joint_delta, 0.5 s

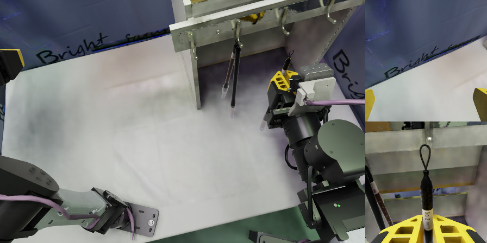R joints 26 53 33 14 5 1, 320 -90 273, 93 36 -10, 36 -93 -2, 8. L joints 63 91 93 -60 49 49, 277 498 292, 83 -4 -56, -3 -100 3, 94. Camera 55 -4 713, 31 17 -94, 22 -97 -10

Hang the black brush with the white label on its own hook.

R292548494594250484492
